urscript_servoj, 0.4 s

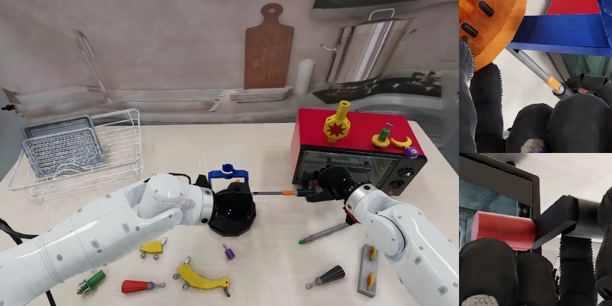R joints -87 -55 76 -87 -56 -15 2, 502 -204 105, 6 71 -71, -100 3 -6, 15, tips 1 -142 190, 5 -167 184, -4 -127 90, 6 -125 86, 10 -127 69. L joints 48 -56 -22 -90 133 -20 27, 462 -19 118, 64 1 -77, 1 -100 -1, 7, tips -14 152 185, -13 158 174, -11 134 94, -1 132 79, 10 126 67. Camera 95 -10 697, 69 2 -72, 0 -100 -3
servoj([-1.5186, -0.9556, 1.3210, -1.5240, -0.9720, -0.2565, 0.0417]) # right
rq_move(213) # right
set_thumb([0.001, -0.142, 0.190]) # right
set_index([0.005, -0.167, 0.184]) # right
set_middle([-0.004, -0.127, 0.090]) # right
set_ring([0.006, -0.125, 0.086]) # right
set_little([0.010, -0.127, 0.069]) # right
servoj([0.8416, -0.9820, -0.3778, -1.5710, 2.3152, -0.3578, 0.4786]) # left
rq_move(237) # left
set_thumb([-0.014, 0.152, 0.185]) # left
set_index([-0.013, 0.158, 0.174]) # left
set_middle([-0.011, 0.134, 0.094]) # left
set_ring([-0.001, 0.132, 0.079]) # left
set_little([0.010, 0.126, 0.067]) # left

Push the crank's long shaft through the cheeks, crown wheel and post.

servoj([-1.5157, -0.9806, 1.2971, -1.5428, -0.9925, -0.2268, 0.0548]) # right
rq_move(255) # right
set_index([0.005, -0.168, 0.184]) # right
servoj([0.8416, -0.9820, -0.3771, -1.5712, 2.3153, -0.3576, 0.4773]) # left
rq_move(255) # left
set_index([-0.013, 0.159, 0.175]) # left
